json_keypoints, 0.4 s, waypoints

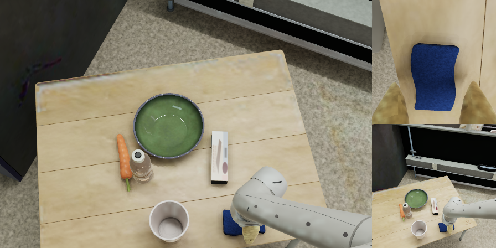R 439 -108 30, 1 0 -100, 98 20 1, 107. Camera 150 13 1317, 39 5 -92, 14 -99 0
{"arm": {"points": [437.7, -107.8, 150.2, 376.6, -121.2, 29.7, 500.7, -95.3, 30.6]}}

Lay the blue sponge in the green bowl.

{"arm": {"points": [435.8, -108.8, 139.5, 375.5, -121.4, 18.2, 500.5, -94.2, 20.8]}}
